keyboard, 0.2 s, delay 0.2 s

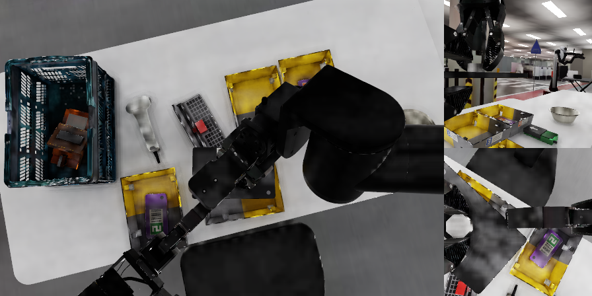R 21 607 24, -18 96 -23, -70 4 71, 30. L -29 620 -38, 71 5 70, 0 100 -7, 34. Camera 853, -1 99 12, 100 1 0

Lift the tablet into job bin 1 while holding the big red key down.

R> r5 w1 x29 L> a6 s6 x1
